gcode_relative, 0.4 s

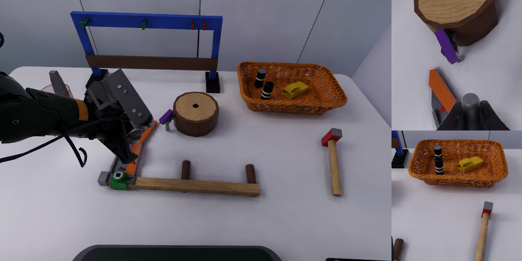R 109 -299 274, 87 -1 -50, 0 -100 2, 100. L 275 94 106, 52 -44 -73, -79 -57 -22, 12. Camera -19 -18 439, 65 -3 -76, 0 -100 3

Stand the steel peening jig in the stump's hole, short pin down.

T2 G91 G1 X14.5 Y-43.0 Z15.4 A-15.1 B-4.8 C3.0 S0.0
